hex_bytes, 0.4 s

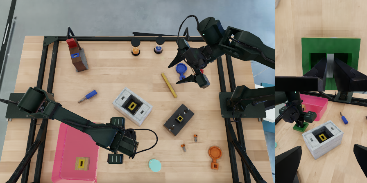R 134 659 281, -77 56 -31, -37 1 93, 65. L -84 894 57, 12 99 0, -3 1 -100, 8. Camera 932, -1 95 31, 100 1 0

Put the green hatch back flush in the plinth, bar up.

8008008008008008002D7819800782800800800FFF
